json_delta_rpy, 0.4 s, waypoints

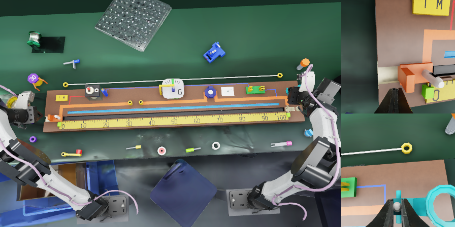R 433 -503 111, 65 4 -76, -5 -99 -9, 7. L 378 564 90, 25 -24 -94, -1 -97 25, 0. Camera 81 24 1084, 27 -1 -96, -5 -100 0

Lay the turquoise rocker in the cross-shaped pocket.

{"right": {"position": {"x": -52.5, "y": -9.5, "z": -19.3}, "rotation": {"roll": -1.5, "pitch": 4.1, "yaw": 2.2}, "grip": 0.00}, "left": {"position": {"x": -0.2, "y": -0.2, "z": -0.2}}}
